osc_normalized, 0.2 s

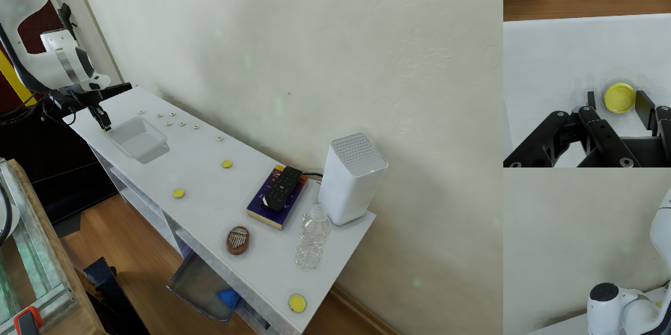R 361 409 19, 0 -3 -100, 0 100 -3, 45. Camera 191 -573 577, 50 51 -70, 70 -72 -3

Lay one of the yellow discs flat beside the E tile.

[0.000, 0.000, -0.005, 0.000, 0.000, 0.000, -0.05]
